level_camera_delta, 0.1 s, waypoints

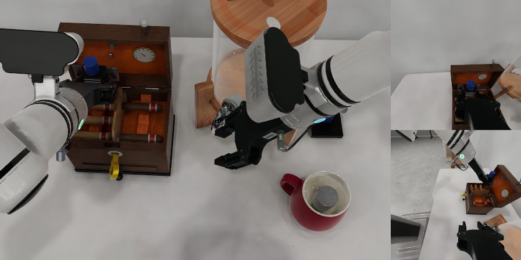R 43 589 264, -54 84 2, 3 0 100, 40. L -159 586 366, 4 71 70, 100 1 -7, 36. Camera 768, 0 90 44, 100 0 0

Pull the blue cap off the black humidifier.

R500500501500501501501 L531499474501508502480
